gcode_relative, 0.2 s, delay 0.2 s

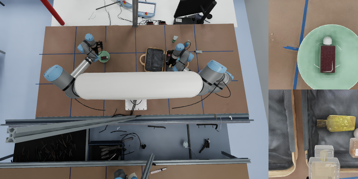R 344 -394 156, -28 4 -96, -14 -99 0, 32. L 555 453 119, -4 0 -100, -99 -12 4, 50. Camera -175 29 1620, 18 0 -98, -3 -100 0

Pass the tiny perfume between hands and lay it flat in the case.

T1 G91 G1 X-6.9 Y-13.7 Z-27.3 A0.0 B0.0 C0.0 S0.0
T2 G91 G1 X-3.3 Y-11.4 Z-1.3
